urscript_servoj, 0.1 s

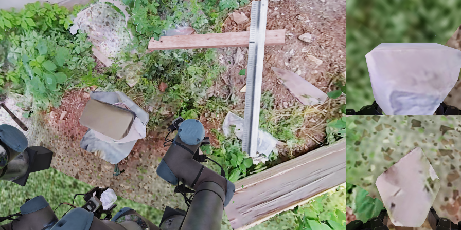R joints 80 -69 143 -152 -91 -34, 321 -306 20, -21 3 -98, -40 91 11, 65. L joints -35 -63 141 -164 -67 -75, -10 -52 29, 36 -19 -91, 74 65 16, 78. Camera 405 -364 955, 1 18 -98, 33 -93 -17
servoj([1.3890, -1.1984, 2.4960, -2.6523, -1.5808, -0.5965]) # right
rq_move(65) # right
servoj([-0.6073, -1.0938, 2.4591, -2.8686, -1.1638, -1.3065]) # left
rq_move(27) # left

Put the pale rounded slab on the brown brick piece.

servoj([1.3890, -1.2270, 2.4948, -2.6242, -1.5808, -0.5965]) # right
rq_move(182) # right
servoj([-0.6087, -1.1185, 2.4589, -2.8391, -1.1649, -1.3075]) # left
rq_move(143) # left
